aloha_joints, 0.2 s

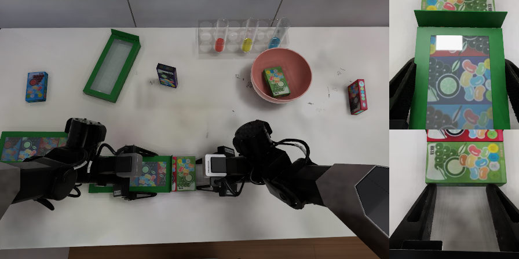R joints 37 121 -48 -23 37 -40, 265 -2 15, 0 79 -62, 100 0 0, 52. L joints -18 114 -41 -8 -48 63, 269 114 15, -1 -80 -60, -100 1 -1, 87. Camera 183 14 622, 30 -1 -95, -2 -100 0
[-0.308, 1.996, -0.714, -0.136, -0.840, 1.105, 0.88, 0.653, 2.113, -0.835, -0.403, 0.637, -0.700, 0.53]

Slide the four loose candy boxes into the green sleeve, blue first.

[-0.308, 1.997, -0.714, -0.136, -0.840, 1.105, 0.86, 0.675, 2.124, -0.851, -0.414, 0.623, -0.680, 0.52]
